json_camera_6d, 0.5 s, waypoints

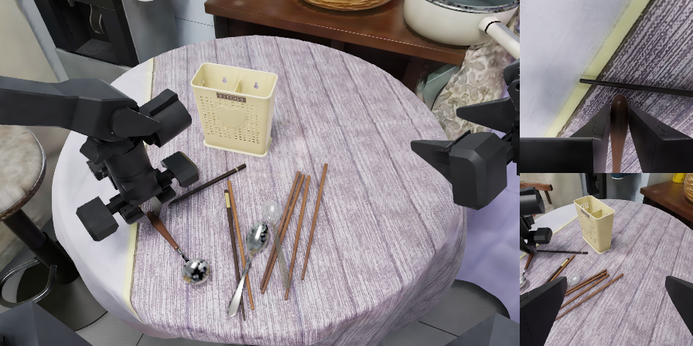R 212 -50 411, -54 -20 82, 78 -48 40, 86. L -187 77 620, -1 63 77, 75 -51 42, 12. Camera 550, 1 -64 -77
{"right": {"position": [0.212, -0.050, 0.411], "rotation": [-0.306, -0.856, -0.416, 0.782, -0.475, 0.403], "gripper": 0.086}, "left": {"position": [-0.187, 0.077, 0.620], "rotation": [-0.658, -0.585, 0.474, 0.753, -0.506, 0.421], "gripper": 0.012}}

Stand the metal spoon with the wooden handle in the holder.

{"right": {"position": [0.212, -0.049, 0.411], "rotation": [-0.306, -0.857, -0.414, 0.783, -0.474, 0.402], "gripper": 0.086}, "left": {"position": [-0.163, -0.065, 0.543], "rotation": [-0.408, -0.855, 0.320, 0.891, -0.449, -0.063], "gripper": 0.000}}
